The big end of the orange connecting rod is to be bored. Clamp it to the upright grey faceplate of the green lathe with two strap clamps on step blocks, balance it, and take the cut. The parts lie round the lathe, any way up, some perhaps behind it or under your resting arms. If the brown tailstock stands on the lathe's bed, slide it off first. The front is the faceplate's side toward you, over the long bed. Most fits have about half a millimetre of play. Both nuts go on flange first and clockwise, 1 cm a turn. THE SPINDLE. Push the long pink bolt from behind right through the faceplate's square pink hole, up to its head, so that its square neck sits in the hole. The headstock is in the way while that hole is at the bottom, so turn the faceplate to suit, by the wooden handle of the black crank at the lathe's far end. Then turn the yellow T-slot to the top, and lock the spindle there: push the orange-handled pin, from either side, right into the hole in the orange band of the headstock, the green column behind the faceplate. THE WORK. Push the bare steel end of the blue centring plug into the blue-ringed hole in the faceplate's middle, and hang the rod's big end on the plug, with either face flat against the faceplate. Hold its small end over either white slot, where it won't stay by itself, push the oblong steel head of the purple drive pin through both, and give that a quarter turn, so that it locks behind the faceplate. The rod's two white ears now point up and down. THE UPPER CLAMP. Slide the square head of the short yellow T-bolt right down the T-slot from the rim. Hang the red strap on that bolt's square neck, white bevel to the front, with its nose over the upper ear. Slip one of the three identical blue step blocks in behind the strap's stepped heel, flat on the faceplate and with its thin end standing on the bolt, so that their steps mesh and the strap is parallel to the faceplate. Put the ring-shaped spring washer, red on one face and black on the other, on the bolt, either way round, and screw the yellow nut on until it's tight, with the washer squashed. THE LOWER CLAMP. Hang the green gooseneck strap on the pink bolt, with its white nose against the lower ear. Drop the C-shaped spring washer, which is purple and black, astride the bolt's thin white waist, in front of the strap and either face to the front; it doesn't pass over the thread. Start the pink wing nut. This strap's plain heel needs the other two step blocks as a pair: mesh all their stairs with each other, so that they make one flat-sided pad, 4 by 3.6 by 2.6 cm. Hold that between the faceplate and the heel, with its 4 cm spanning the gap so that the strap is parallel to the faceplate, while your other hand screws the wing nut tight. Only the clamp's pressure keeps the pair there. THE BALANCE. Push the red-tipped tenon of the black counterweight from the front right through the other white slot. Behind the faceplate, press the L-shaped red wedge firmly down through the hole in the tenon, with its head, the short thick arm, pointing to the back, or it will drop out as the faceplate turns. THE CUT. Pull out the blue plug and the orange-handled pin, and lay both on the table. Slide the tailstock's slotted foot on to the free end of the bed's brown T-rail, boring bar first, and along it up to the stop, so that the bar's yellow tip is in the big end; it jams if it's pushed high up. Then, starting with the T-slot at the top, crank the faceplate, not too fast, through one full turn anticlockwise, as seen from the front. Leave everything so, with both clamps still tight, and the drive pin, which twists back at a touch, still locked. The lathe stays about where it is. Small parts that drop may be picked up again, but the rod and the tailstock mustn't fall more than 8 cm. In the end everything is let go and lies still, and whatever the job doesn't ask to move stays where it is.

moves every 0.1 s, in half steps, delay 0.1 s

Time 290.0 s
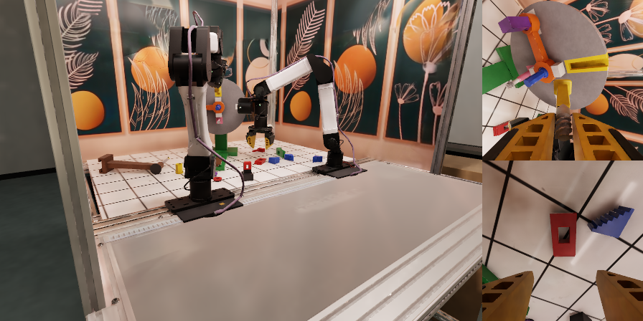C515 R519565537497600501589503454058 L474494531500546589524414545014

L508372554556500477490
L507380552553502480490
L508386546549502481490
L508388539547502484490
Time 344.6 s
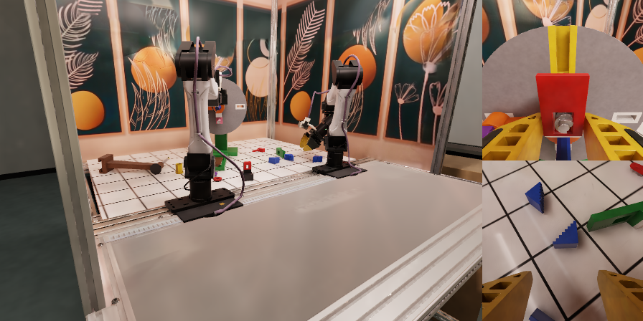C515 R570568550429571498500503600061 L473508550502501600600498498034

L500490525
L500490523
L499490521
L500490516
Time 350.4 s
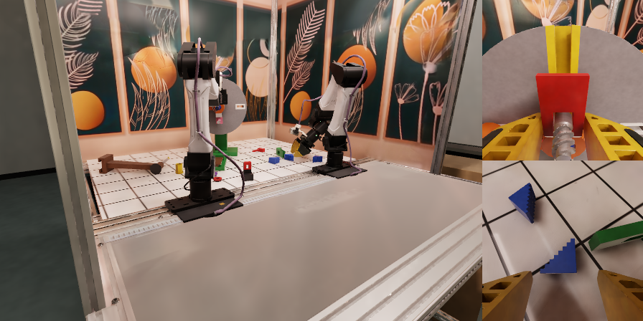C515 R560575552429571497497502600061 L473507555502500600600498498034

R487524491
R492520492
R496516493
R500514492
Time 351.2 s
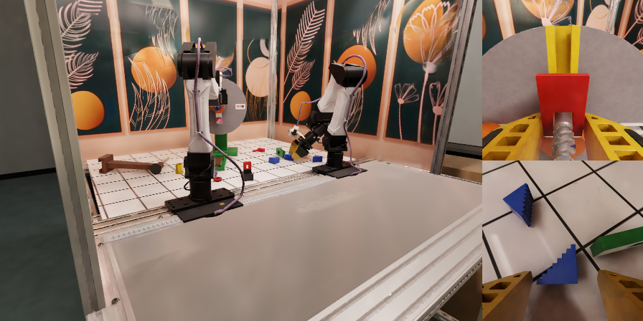C515 R558577552429570497497501600061 L473507555502500600600498498034

R502508493
R502504500
hold
hold
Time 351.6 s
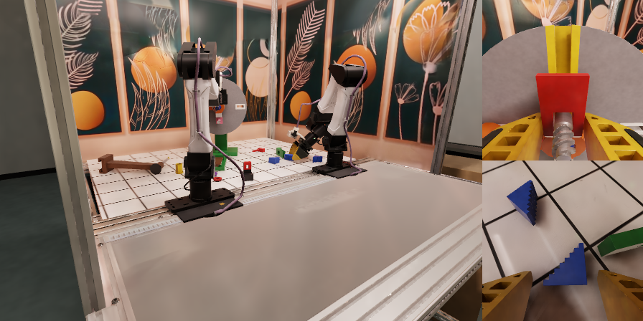C515 R558578550429570496497502600061 L473507555502500600600498498034

hold
R502502500500500498463
R502502500500500498463
R502502500500500498479
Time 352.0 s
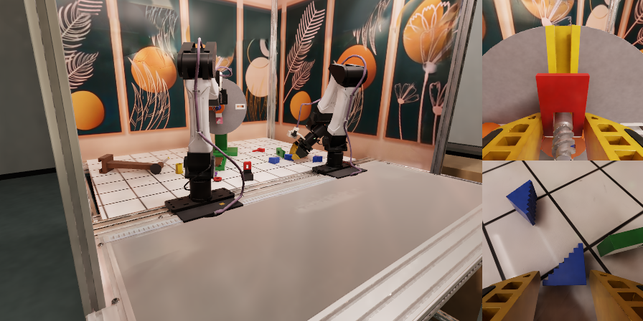C515 R558578550429570496497502600040 L473507555502500600600498498034

R502502500500500500490
R502502500500500500490
R502502500500500500490
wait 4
R502492500 L498502500498498500527
R502484500 L500502500498498500527
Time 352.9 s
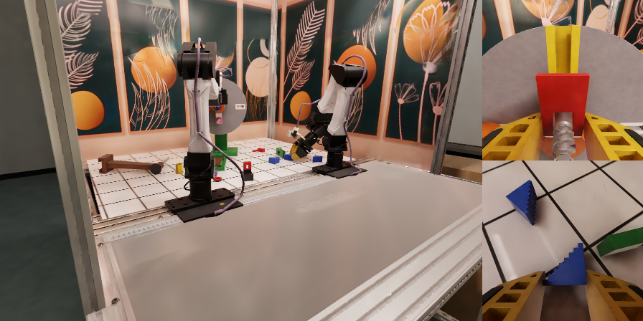C515 R558578550429570496497502600035 L473508555502501600600498498037

R500476500 L502498475500500500518
R500468500 L502480450506500500500
R499462502 L496468429500502500500
R497456505 L491452424496506501500
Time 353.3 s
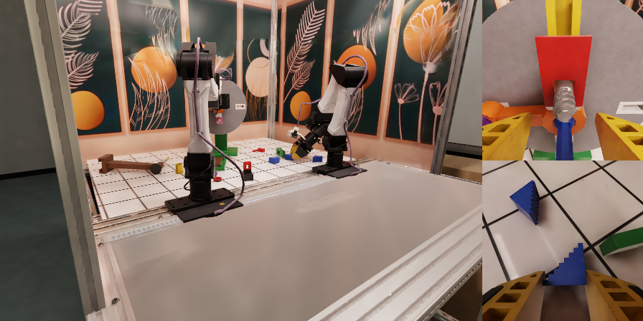C515 R558577550429571495497503600035 L473513550502507600600498498059

R493452506502498501490 L493448440486514502500
R492450500501496504490 L497466455471522501500
R486450493501494504490 L502484468461526500500
R481448484501492506490 L511478472458532496500
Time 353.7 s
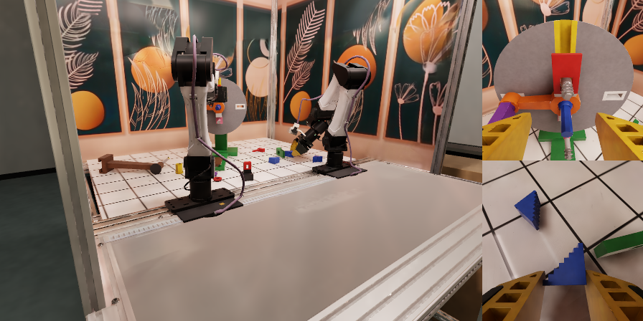C515 R558573550429571496496502600035 L471507540507516599600497494059

R471446474504486509490 L520472466459534494500
R462444471505484513490 L525468461461536491500
R445440469509478520490 L531472459462538487500
R430434468515472527490 L534478462461538485500
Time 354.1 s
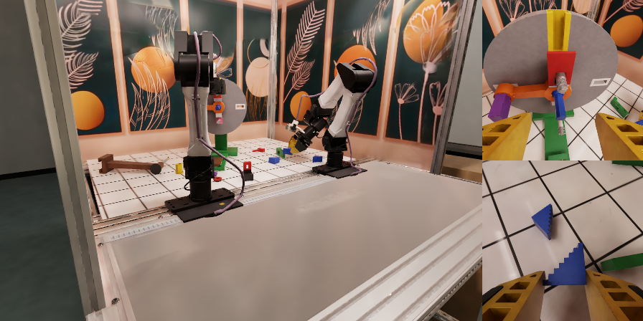C515 R554569546429570492488498599035 L472503536520535591598490482059

R421424475521470534490 L538490470460538481500
R418416486526472539490 L539500476458538480500
R417406499529474540490 L540504479457536478500
R418398502531474542490 L541500481460536479500
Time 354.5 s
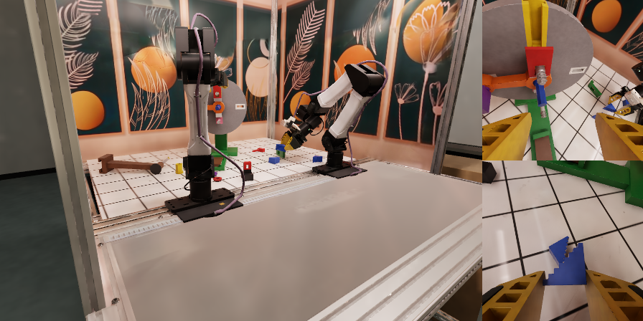C515 R545564540425564486472489595035 L475500532537549579593477471059

R434410509525482535490 L531498486473528482500
R433396511528482538490 L530500486478526485500
R428388510531480540490 L528500489480524487500
R436394508528480538490 L522494498485520489500
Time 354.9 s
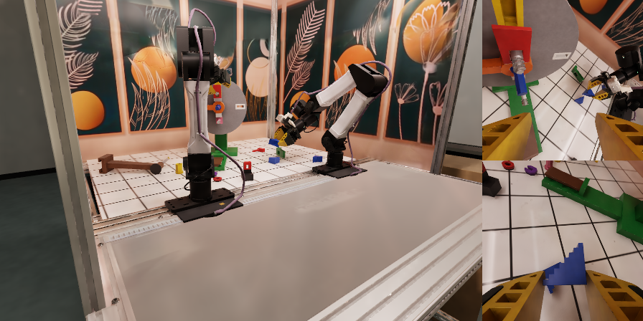C515 R537557539420558484465477591035 L480501529549558565587464466059

R434386507529480540490 L521494501487518489500
R433386503529480540490 L522496498487518489500
R438394499526480537490 L521494503491518490500
R434388498528480538490 L522494505491518490500
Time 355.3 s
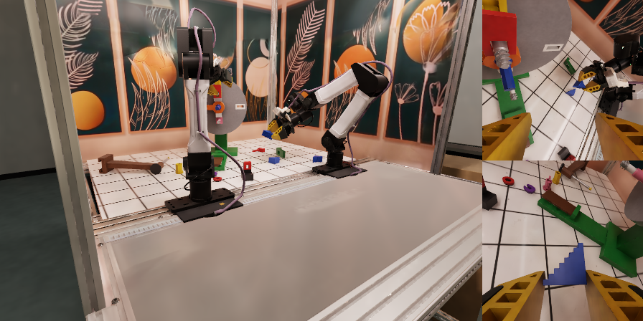C515 R529548539415550483460462584035 L482501528555561556583457465059

R431384497529480540490 L524496504491518490500
R437390496526482539490 L522494505494516491500
R435386496529482540490 L522496505493516489500
R433382495531482542490 L524498504491516490500
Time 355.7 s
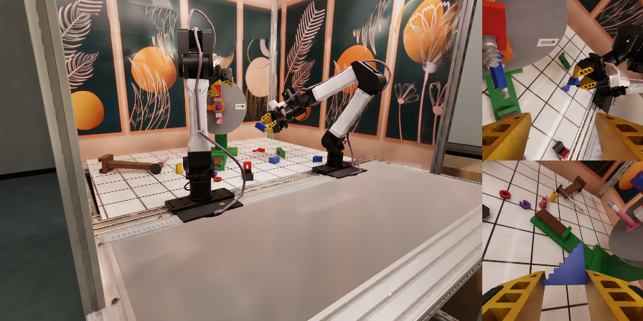C515 R521540538412543479458450576035 L483502528559563550580452465059

R438388493529484540490 L525496508493516489500
R441390495529486540490 L527500508493516489500
R446398497526490539490 L531502507493516489500
R448402499524490537490 L531500507496516491500
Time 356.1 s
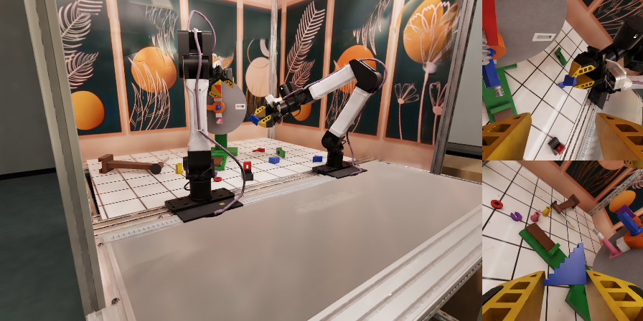C515 R514532536409535476458439567035 L485503528563564545578448466059

R453406502523492535490 L529498509496516491500
R466416505520496528490 L530500511498514490500
R476424504515498525490 L532502512498514490500
R483434504512500522490 L532506510498512492500
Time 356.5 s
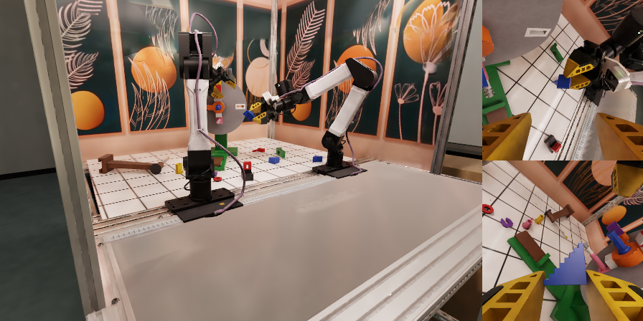C515 R509528536408529473461432562035 L487504529565564540576445465059

R487440505511500518490 L532506512498512492500
R486444503510500516490 L528508513498510492500
R488444503508500516490 L527510516496510491500
R490452502508500515490 L527510516496508491500
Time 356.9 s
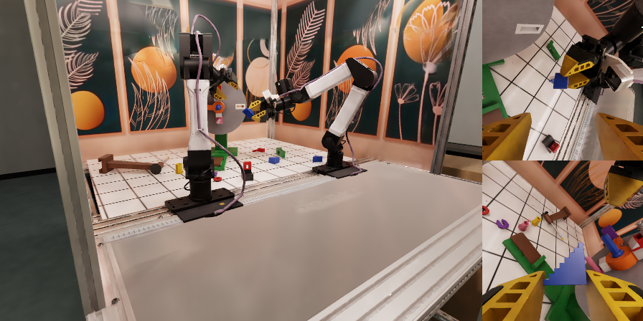C515 R508525536407527474463429560035 L490505529566565538575444464059

R495466503505502511490 L523508517498508490500
R498480500503502505490 L520502513500506492500
R500488500 L516500513500506492500
R500492502 L514500513500506492500
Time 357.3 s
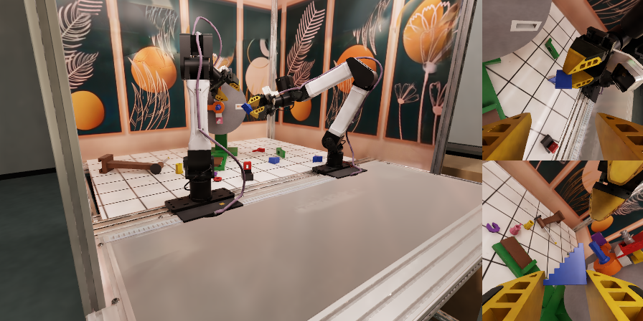C515 R506521536406523474466426558035 L491506529567565536574443464059

R502496501 L514500515500506492500
L514500513500506492500
L512498514500504494500
L508490508503504495500
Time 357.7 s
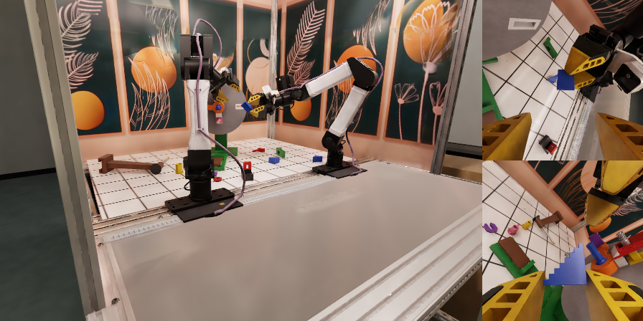C515 R506520536406522475467425558035 L492507530569564534572441464059

L505486505506502499500
R500504500 L503490503
hold
R500504500
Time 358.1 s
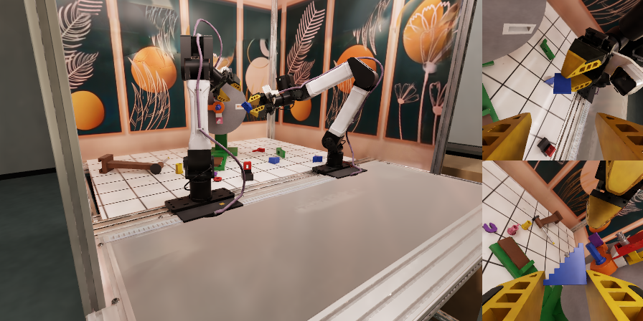C515 R506520536406522475467425558035 L493506531570562534571440462059

hold
hold
hold
hold
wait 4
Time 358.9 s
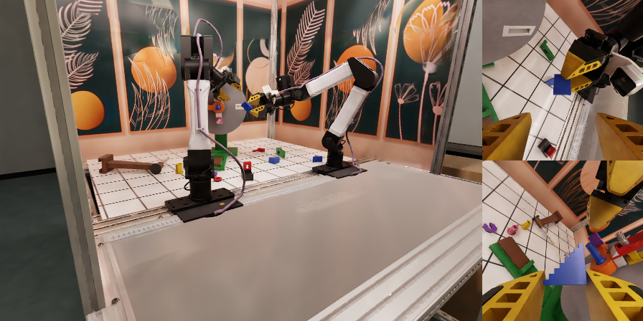C515 R506520536406522475467425558035 L493506531570562534571441462059

L502504501
L507508504
L510512506
L510516508498500500500
L510520506
L508522508
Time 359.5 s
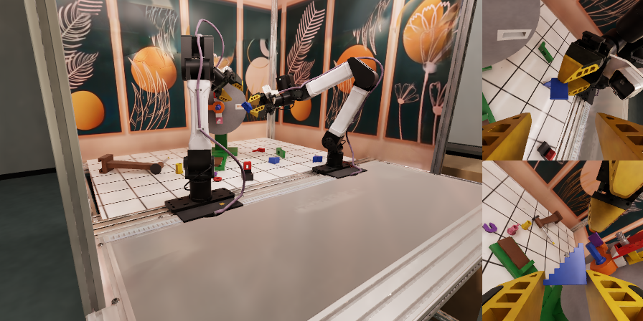C515 R506520536406522475467425558035 L495506532571561534570441460059

L510526508494500501500
L509526510494500501500
L509528510494498501500
L507532513492498502500
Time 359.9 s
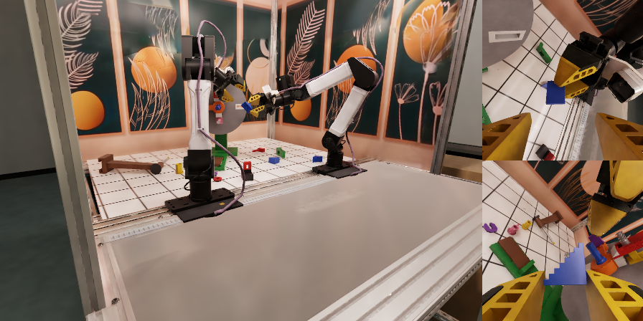C515 R507520536406522475467426558035 L497506533572561534570441459059

L508536515492498502500
L506534515493498504500
L506536515493498504500
L508538515493498504500
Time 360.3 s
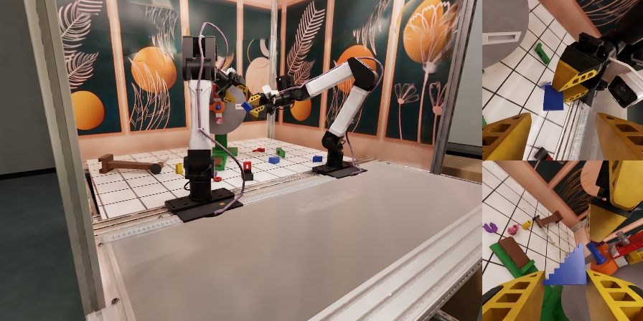C515 R507520536406522475467426558035 L499508534572561533569440459059

L507540513493498504500
L507540513493496504500
L505538513495496503500
L506536515495496503500
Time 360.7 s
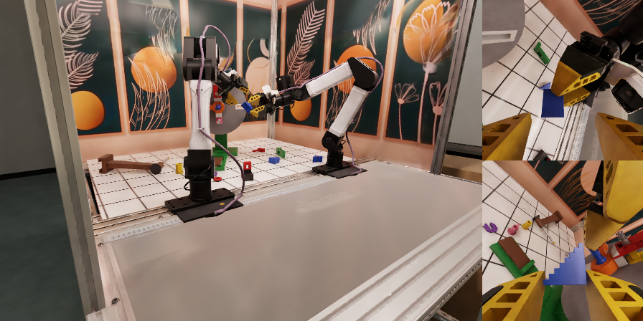C515 R507520536406522475467426558035 L501510535572561533569440459059

L506534515495496503500
L508534515497498503500
L507536513495498503500
L503534512495496503500
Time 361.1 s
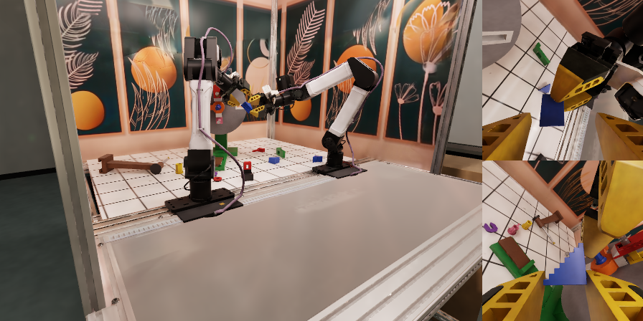C515 R507520536406522475467426558035 L503511536572561533569440459059

L499530511495496503500
L496528509495496503500
L496526507495496503500
L495526505495498503500
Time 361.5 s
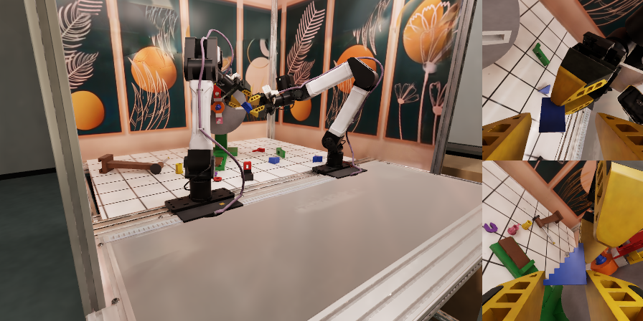C515 R507520536406522475467426558035 L504512536572561533569440459059

L495526505495498503500
L495522503495498503500
L497516503
L499508502
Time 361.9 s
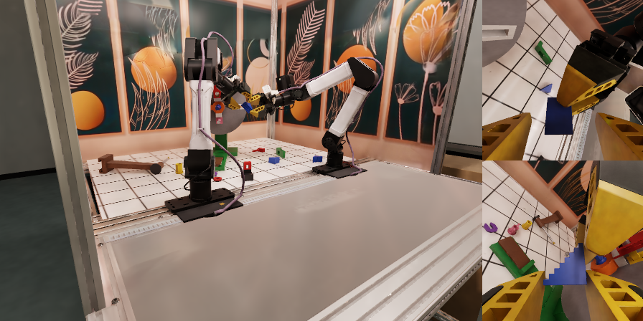C515 R507520536406522475467426558035 L504515537571562533570440461059

L498502500
hold
hold
L500500500500500500460
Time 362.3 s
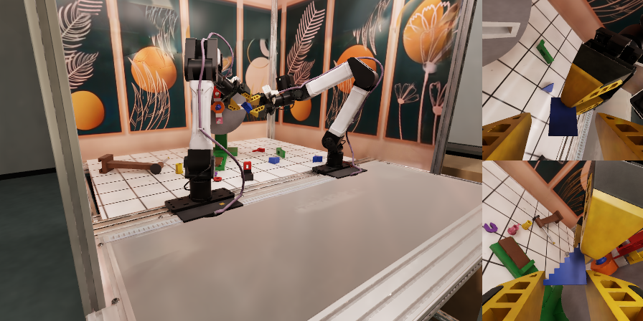C515 R507520536406522475467426558035 L503516537571563532570440462059

L500500500500500500460
L500500500500500500474
L500498500500500500489
L500500500500500500490
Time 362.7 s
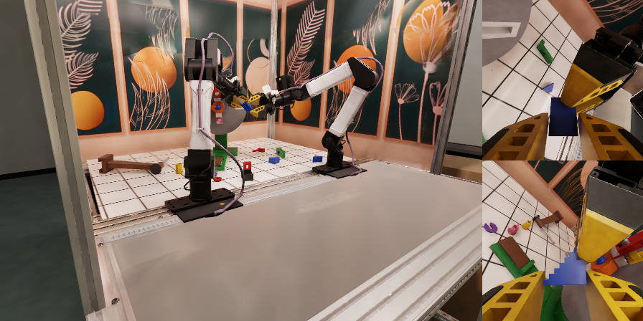C515 R507520536406522475467426558035 L503516537571563532571440462026

L500500500500500500490
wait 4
R500500500500500500514
R500500500500500500513
R500500500500500500510
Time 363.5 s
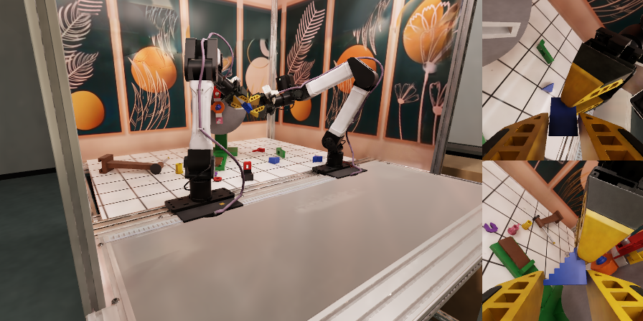C515 R507520536406522475467426558042 L503516537571563532571440462026

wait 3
R511498503
R521496509
R529494509
R535492508
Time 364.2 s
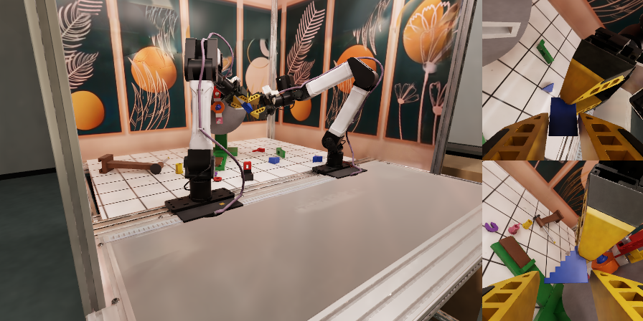C515 R507521537406523476467426559047 L503516537571563532571440462026

R539488500
R540490496
R543492497 L475484490506494509490
R547496496500494500500 L452468481512488515490
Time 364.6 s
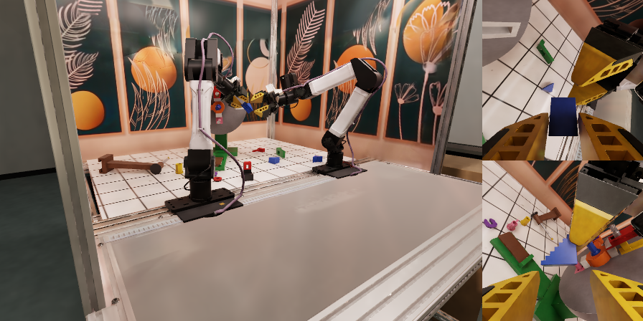C515 R511519540405523478469425559047 L503516537571563533571440462026

R538498494500494500500 L451468479512488515490
R537488507497494497515 L439448464516486521490
R535480524494494493515 L430434452521486524490
R536472534492494492509 L426432447519486526490
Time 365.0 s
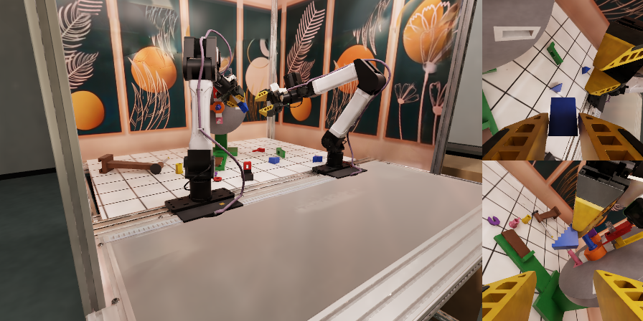C515 R516517542405523479468426559057 L498514537564566539577447464026

R511466545492494492516 L424430445519484526490
R493476545486492487516 L425436447517482527490
R479480555484494486509 L423436450519480526490
R489488536487496489500 L442444457516486521490
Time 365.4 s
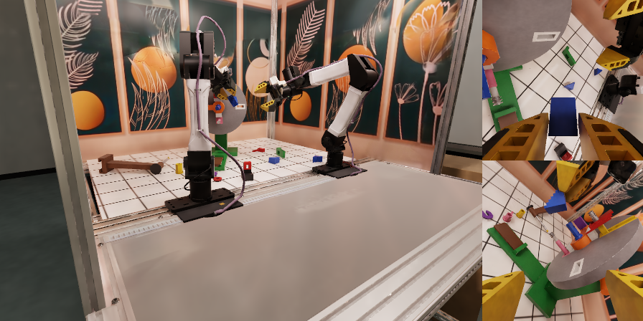C515 R516511552406527479466428561076 L488507532553570548585458468026

R488506532485494491516 L439436462518484520490
R483520531482490492516 L432434468518480520490
R476524541480490495509 L422428470520478522490
R487516528485492498500 L418424486524476521490
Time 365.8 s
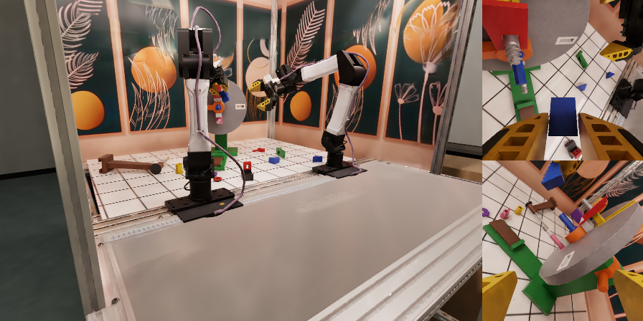C515 R511512560408531477462434564091 L479503530543571556590466474026

R501504506490492501500 L420424504525476518490
R509488494495492503500 L423432515525476516490
R509484494495494505500 L426442535525476518490
R509488494495494503500 L428454556528478520490
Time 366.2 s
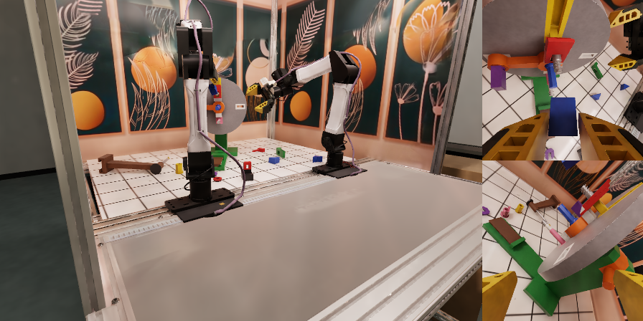C515 R510515562409532475460437566091 L468495531531569566595474482026

R509492496495494503500 L433464577528478522490
R507494496497496503500 L434468587531478523490
R505496497 L436464591533478525490
R503498495 L442456589536478526490
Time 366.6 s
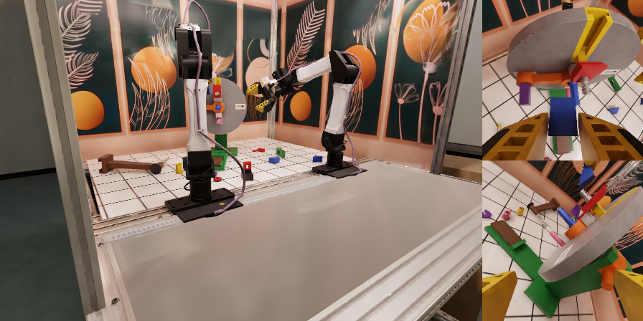C515 R511513562409530473460438567091 L460496540520566572598483489026

L457452567530484521490
L468452560530484519490
L479450557529486517490
L502450547527488516490
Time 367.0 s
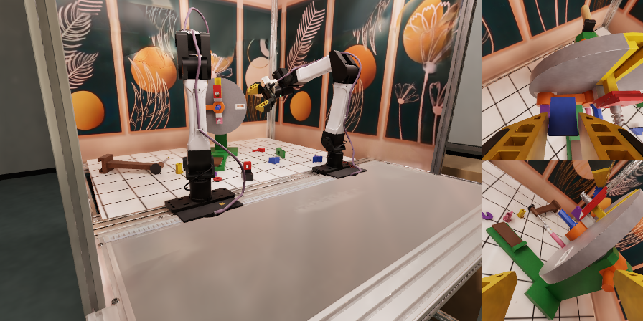C515 R511513562409530472459438567091 L454497550509562578600492495026

L514456538523490511490
L515460527518492508490
L511462518518492506490
L507468513514492505490
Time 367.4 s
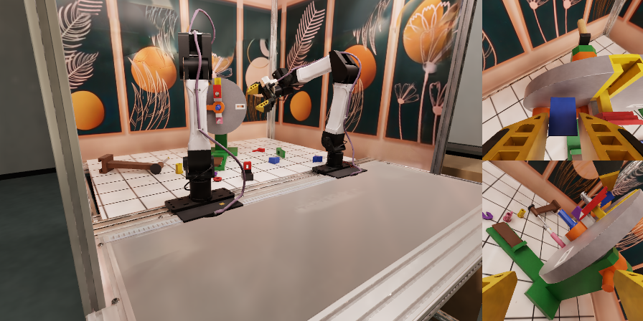C515 R511513562409530472459438567091 L458495554506558581600497495026

L509470510513492503490
L510474506511494503490
L510474506511494503490
L509474504511494501490
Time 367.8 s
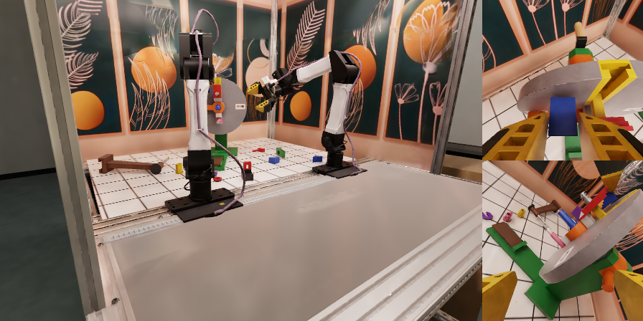C515 R511513562409530472459438567091 L461495555505557582600498496026

L505470505511494501490
L499470504513494501490
L497470503513494501490
L497470503513496503490
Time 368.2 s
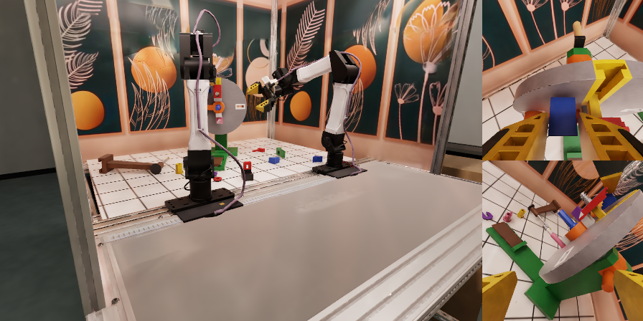C515 R511513562409530472459438567092 L462495555504558582600498497026

L498470500511496503490
R500504502 L498470500511496501490
R499504502 L500470500511496501490
R499504502 L500472498511498501490
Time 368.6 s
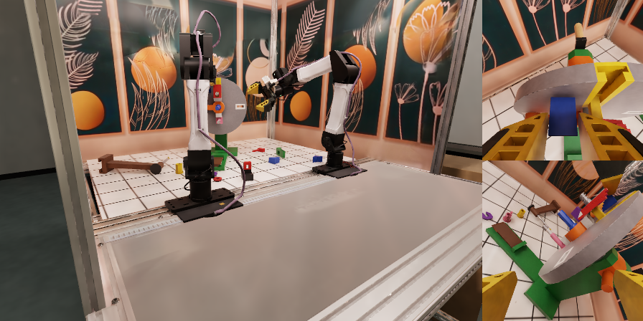C515 R511513561409530472459437567092 L462495556503557582600498498026

L499476496509498502490
L499480494
L499480494
L499486494
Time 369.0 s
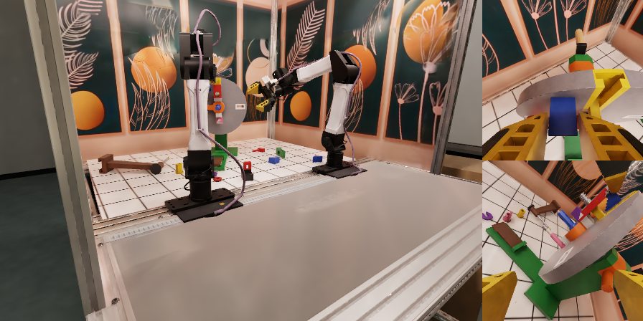C515 R511513561409530472459437567092 L462493556502554584600499499026

L499494496
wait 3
L510500499496500499490
L523500500494498500490
L535500499494498500490
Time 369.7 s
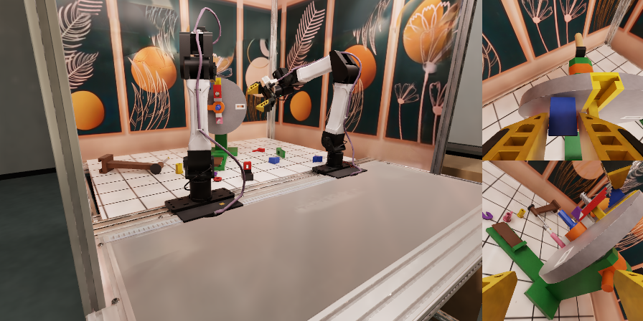C515 R511513561409530472459438567092 L462491556501552585600499499026

L537508499493498498490
L527522499489498499490
L516524498489496499490
L514524498489496499490
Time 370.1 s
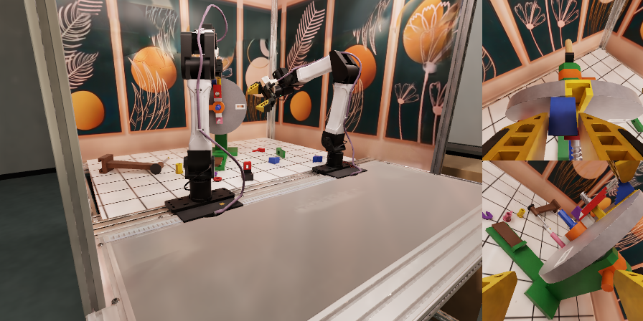C515 R511513562409530472459438567092 L469488556502551586600499498026

L514524498489498499490
L514524498489498499490
L514524498490498501490
L514526498490498501490
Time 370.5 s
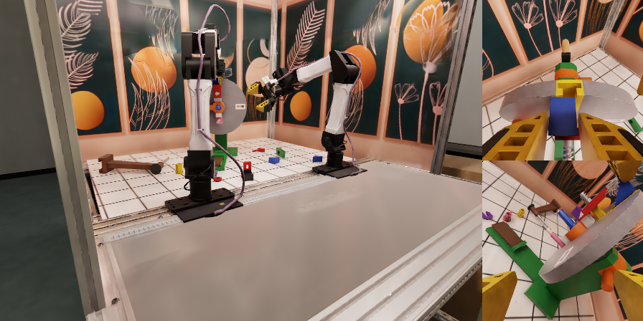C515 R511513562409530472459438567092 L471488556502551586600499499026

L510526499490498501490
L504528499490498501490
L498528500490498501490
L498528500490498501490
